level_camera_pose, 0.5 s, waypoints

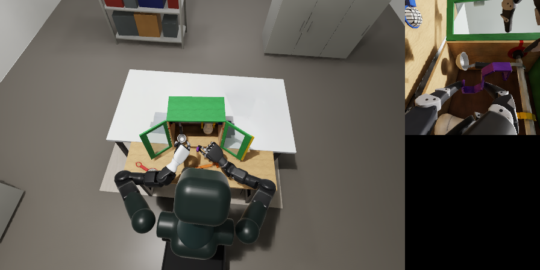R 6 1105 531, -79 19 58, -14 -98 13, 30, tips 21 68 204, 17 119 202, 3 69 135, -20 76 137, -43 84 138. L -89 1035 524, -1 35 94, 80 -56 21, 45, tips 6 82 186, 9 146 182, 20 97 133, 42 104 129, 65 111 125. Camera 1277, 2 87 49, 100 -2 0
R501776383421519558486402513030t500500500i500500500m500500500r500500500l500500500 L478759381499535594580444521045t500500500i500500500m500500500r500500500l500500500

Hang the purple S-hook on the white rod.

R496777382419512558497401516000 L485762373523536590559421517054t500498500i500502500
